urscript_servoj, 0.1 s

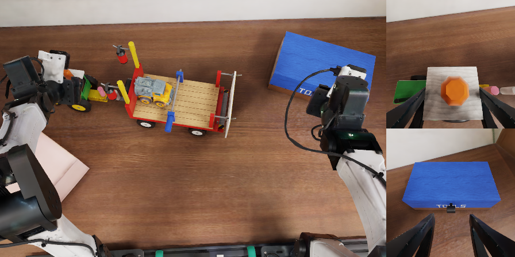R joints -6 74 47 -10 13 10, 379 -327 194, 76 -30 -58, -37 -93 -1, 45. L joints 18 107 69 -11 20 21, 476 348 120, 70 -13 -70, -18 -98 1, 61. Camera 23 28 898, 36 -2 -93, -4 -100 0
servoj([-0.0960, 1.2830, 0.8163, -0.1662, 0.2282, 0.1662]) # right
rq_move(139) # right
servoj([0.3178, 1.8635, 1.2084, -0.1846, 0.3567, 0.3707]) # left
rq_move(99) # left

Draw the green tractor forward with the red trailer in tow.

rq_move(137) # right
servoj([0.3601, 1.9009, 1.2658, -0.2216, 0.3779, 0.4110]) # left
rq_move(113) # left
